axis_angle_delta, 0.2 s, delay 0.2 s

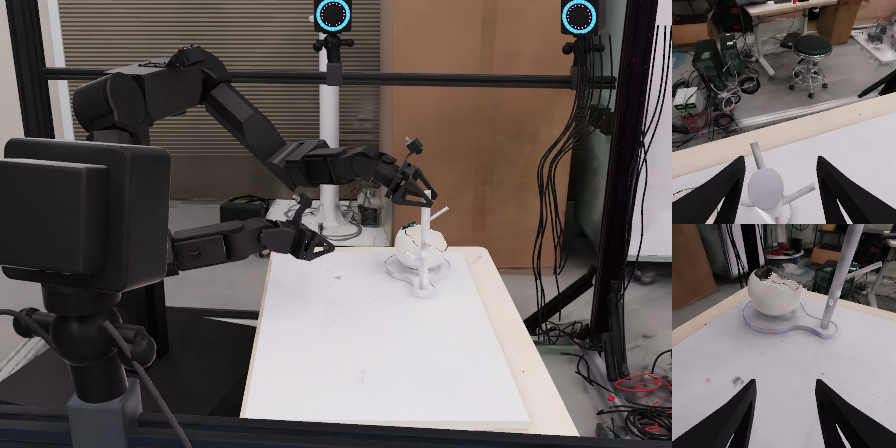R 474 -87 152, 61 72 -34, 76 -65 1, 45. L 695 0 262, 89 5 -45, 5 -100 -1, 54. Camera 1081 -1664 819, -32 88 -34, 94 34 0

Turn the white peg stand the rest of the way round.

right position: 0.0 0.0 0.0; rotation: -0.76 -0.03 0.65 0.1; gripper: 4.6
left position: -6.0 1.3 2.6; rotation: 0.07 -0.12 -0.99 2.9; gripper: 5.4
